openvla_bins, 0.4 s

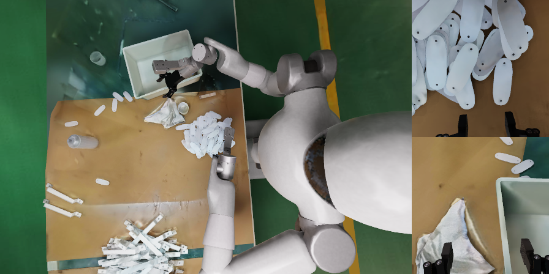R -194 -222 807, -75 32 58, -35 -93 5, 71. L 79 99 895, 2 -4 100, 99 14 -1, 40. Camera 994, 0 -7 -100

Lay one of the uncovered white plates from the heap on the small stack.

128 128 128 128 128 128 255 140 129 143 118 127 138 118
